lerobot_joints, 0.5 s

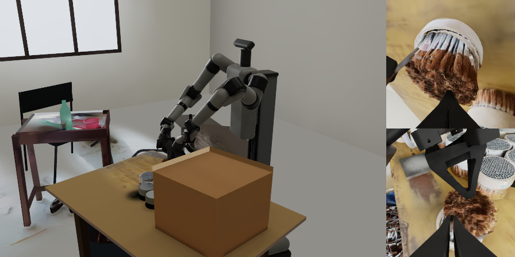R joints -30 25 -53 -72 22 -12 -51, 449 75 74, -4 93 -37, 100 4 -1, 4. L joints 55 158 52 -114 -7 -6 -11, 472 136 62, 38 -31 -87, -20 89 -40, 0. Camera 895 1709 835, -31 -89 -34, -94 33 0
{"right_j1.pos": -29.7, "right_j2.pos": 24.8, "right_j3.pos": -52.9, "right_j4.pos": -72.2, "right_j5.pos": 22.5, "right_j6.pos": -11.7, "right_j7.pos": -50.8, "right_grip.pos": 4, "left_j1.pos": 54.8, "left_j2.pos": 158.4, "left_j3.pos": 52.3, "left_j4.pos": -114.3, "left_j5.pos": -7.4, "left_j6.pos": -6.0, "left_j7.pos": -10.6, "left_grip.pos": 0}

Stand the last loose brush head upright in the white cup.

{"right_j1.pos": -28.4, "right_j2.pos": 21.4, "right_j3.pos": -51.0, "right_j4.pos": -67.4, "right_j5.pos": 19.7, "right_j6.pos": -13.6, "right_j7.pos": -53.1, "right_grip.pos": 0, "left_j1.pos": 55.0, "left_j2.pos": 159.0, "left_j3.pos": 52.1, "left_j4.pos": -113.9, "left_j5.pos": -7.1, "left_j6.pos": -6.8, "left_j7.pos": -10.9, "left_grip.pos": 0}
